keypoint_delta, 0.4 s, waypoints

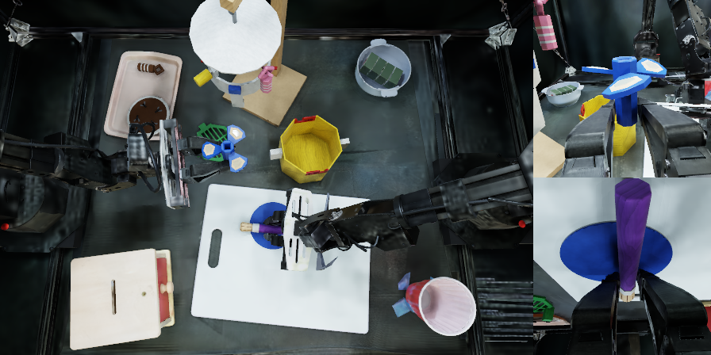R 14 697 60, -48 88 6, -10 2 -100, 15. L -55 534 171, 99 -10 13, 14 1 -99, 18. Camera 721, 1 97 24, 100 -1 0

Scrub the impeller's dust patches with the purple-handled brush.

R517461500496499484494496514 L501500499497499518501499483
